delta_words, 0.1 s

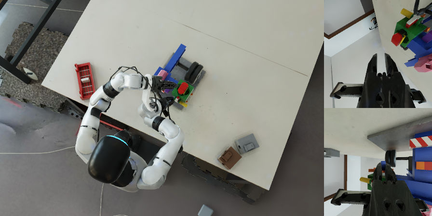R 51 1306 347, 70 58 42, -51 -2 86, 10. L 50 1119 358, 91 41 6, -40 83 38, 20. Camera 1398, 0 97 23, 100 0 0

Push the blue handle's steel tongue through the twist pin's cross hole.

R right 3 up 1 near 3 ccw 4 close 10 L right 0 open 1
